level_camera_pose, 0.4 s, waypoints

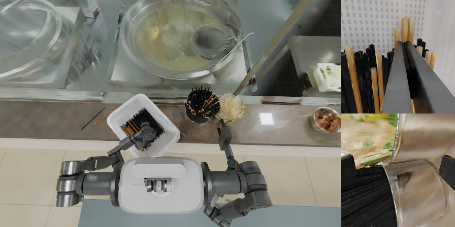R 379 1190 370, -2 40 92, 1 92 -40, 94. L -197 1297 224, -11 96 -26, -71 -26 -66, 0. Camera 1335, 0 93 36, 100 0 0
R595797342498540592501592460094 L451824306489596474429474434000

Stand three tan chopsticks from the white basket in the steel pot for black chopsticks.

R595797343 L452824304489596474430474434000
